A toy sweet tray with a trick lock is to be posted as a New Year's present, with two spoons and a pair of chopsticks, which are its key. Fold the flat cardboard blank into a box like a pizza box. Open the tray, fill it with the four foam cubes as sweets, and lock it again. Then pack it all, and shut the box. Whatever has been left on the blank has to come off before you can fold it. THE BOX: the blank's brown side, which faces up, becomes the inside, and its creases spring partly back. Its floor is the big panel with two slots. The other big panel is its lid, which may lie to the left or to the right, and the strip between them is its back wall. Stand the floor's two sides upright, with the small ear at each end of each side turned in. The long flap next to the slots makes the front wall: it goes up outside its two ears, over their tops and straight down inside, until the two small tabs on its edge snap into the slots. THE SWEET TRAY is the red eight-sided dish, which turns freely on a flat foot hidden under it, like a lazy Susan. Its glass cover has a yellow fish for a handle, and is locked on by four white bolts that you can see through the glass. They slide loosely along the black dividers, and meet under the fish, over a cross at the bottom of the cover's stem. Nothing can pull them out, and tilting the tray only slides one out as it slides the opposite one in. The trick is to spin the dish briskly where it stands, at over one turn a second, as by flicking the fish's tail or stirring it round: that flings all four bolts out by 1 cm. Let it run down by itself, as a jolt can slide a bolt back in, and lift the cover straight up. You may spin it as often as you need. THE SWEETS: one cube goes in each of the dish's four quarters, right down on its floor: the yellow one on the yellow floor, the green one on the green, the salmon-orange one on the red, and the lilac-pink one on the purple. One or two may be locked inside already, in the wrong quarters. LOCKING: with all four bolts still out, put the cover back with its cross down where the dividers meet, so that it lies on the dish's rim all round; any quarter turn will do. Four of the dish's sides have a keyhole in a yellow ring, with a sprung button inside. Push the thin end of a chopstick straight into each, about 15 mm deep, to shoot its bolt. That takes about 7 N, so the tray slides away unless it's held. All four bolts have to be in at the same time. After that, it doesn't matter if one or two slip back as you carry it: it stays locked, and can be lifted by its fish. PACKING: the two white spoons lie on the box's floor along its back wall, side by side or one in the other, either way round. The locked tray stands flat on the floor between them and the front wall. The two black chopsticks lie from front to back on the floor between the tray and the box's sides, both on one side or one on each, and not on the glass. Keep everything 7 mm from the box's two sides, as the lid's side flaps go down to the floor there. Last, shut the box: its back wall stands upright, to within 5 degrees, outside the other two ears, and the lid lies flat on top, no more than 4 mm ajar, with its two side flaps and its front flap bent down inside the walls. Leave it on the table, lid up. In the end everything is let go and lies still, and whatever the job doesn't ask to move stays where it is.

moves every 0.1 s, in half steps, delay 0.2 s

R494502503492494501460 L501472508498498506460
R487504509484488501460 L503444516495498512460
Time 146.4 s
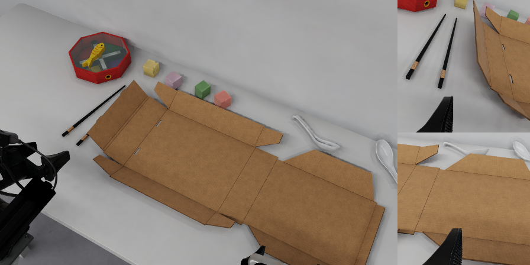C553 R542710339542532585591491459100 L416710402556538574583468453100

R481504510478484502460 L504420522493498513462
R487502509482486501460 L503438518493498511481
R485502509482484499472 L506444525493498511493
R485504511480484498489 L507444533491496515500
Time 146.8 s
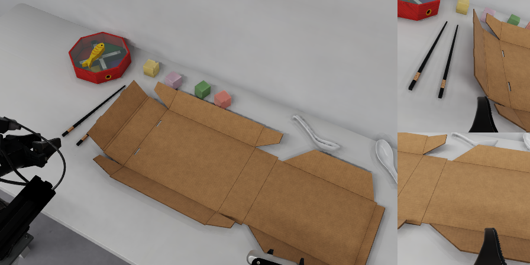C553 R540711340537539584593490464044 L417701404554542573584471455051

R483504513476482498500 L510432543489496517500
R489502509482486499500 L507448533493496511500
R487502511480486496500 L509454539493498513500
R487504513478484496500 L512454547491498515500
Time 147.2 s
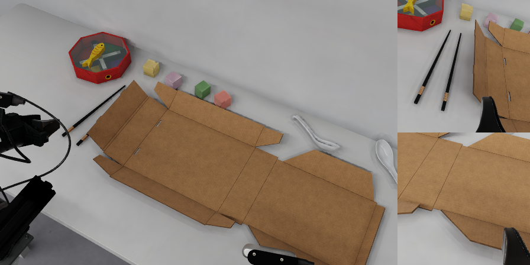C553 R537712341529548583596486474025 L418691409549549572587475457047

R485504515476482494500 L515444557489498517500
R487502511482486495500 L514458543491500511500
R487504511481484492500 L514466547491500509500
R485506513479484490500 L517468558489500511500
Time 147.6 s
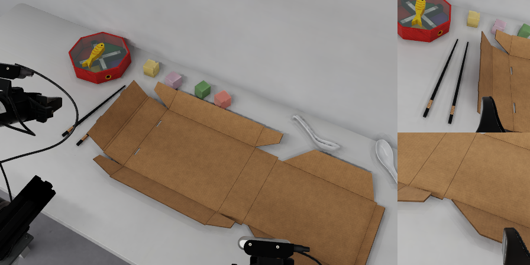C553 R534713343522557579597483485025 L420681417544556571590481460047

R485506517477482490500 L522462570489500513500
R489502513483488493500 L516472551491500509500
R489502515483488491500 L515480555491500509500
R487504517481486490500 L515484565491500511500
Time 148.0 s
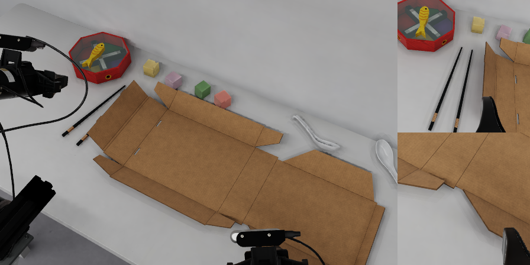C553 R531714345517564575598479496025 L423676426541561568591483461047

R484506519479484488500 L518482578489500513500
R489504515485488491500 L513488557491500509500
R487504515485488489500 L511494559491500509500
R484506519483486489500 L512500569489500511500
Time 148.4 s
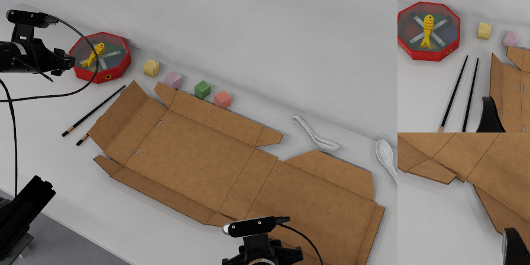C553 R529715347514571569596474506025 L426673437537567565592487462047

R482506523481482486500 L513498583489500513500
R489504517487486489500 L509500561491500509500
R485506517487486487500 L505508561491500509500
R480508520483482483500 L504512569491500509500
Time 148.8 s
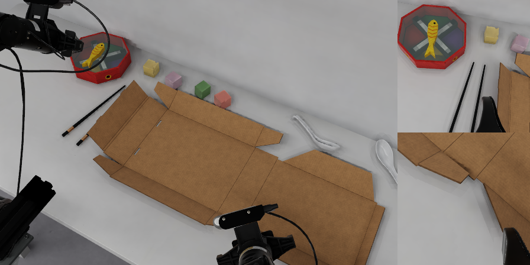C553 R526716350513576564594471516025 L428673448533572561592489463047

R476508524482482480500 L507516583489500511500
R484506519487488485500 L505514559491500509500
R484508519489488485500 L501520558491502509500
R480510520487484483500 L499526564491502509500
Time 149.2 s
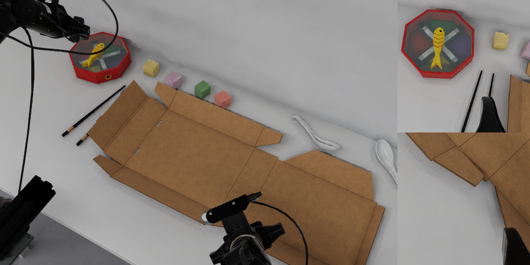C553 R521718353513580558589465529025 L430675461529577557593492464047

R474510524486482481500 L500532578489502509500
R480506518489486485500 L499526556491500507500
R478508518491486483500 L498532552491500507500
R474512520490484481500 L495536558489502507500
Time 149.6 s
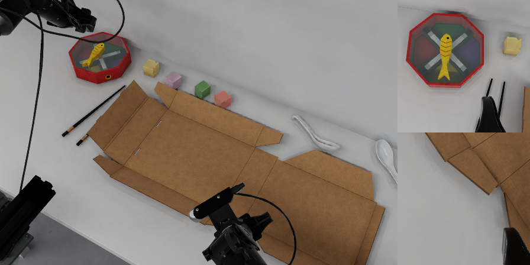C553 R517720356514583553583461540025 L430680472525581553593495464047

R468512525490482479500 L494544572489502509500
R478508520493488483500 L494536550491502507500
R476510518496488482500 L494540546492500505500
R470512520494484479500 L490544551490502505500
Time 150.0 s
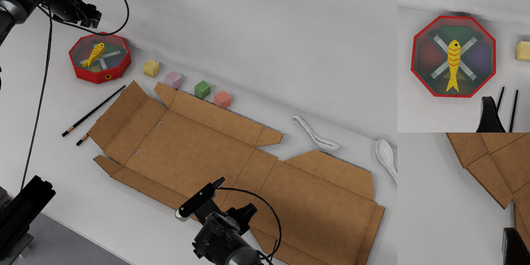C553 R513722359516585550576457549025 L430685481523584550593496464047

R462516523492482477500 L487554561489502507500
R474510518495486484500 L488544543492502505500
R473512516497486482500 L491546537490502505500
R466514517498484480500 L489550541490502505500
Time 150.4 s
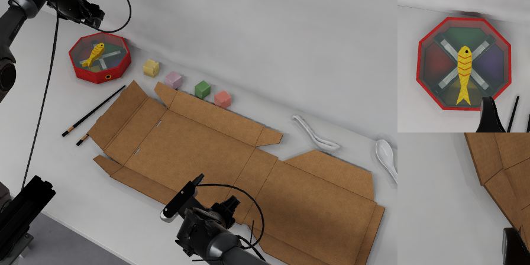C553 R506725362519585549566452558025 L429694490520587545593498463047

R458516521498482478500 L486558547490502505500
R471510516497488482500 L487550535492500503500
R475510512499490484500 L488544525492500503500
R479510510499490484500 L488536521494502501500
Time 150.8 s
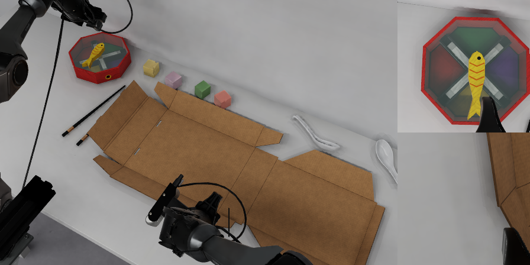C553 R501728364521584549557448564025 L427701497518589541593499463047

R479510510501490486500 L488532519494502501500
R481506510501492488500 L489530517494502501500
R485504509501494488500 L493526513
R489502507501494490500 L495520510
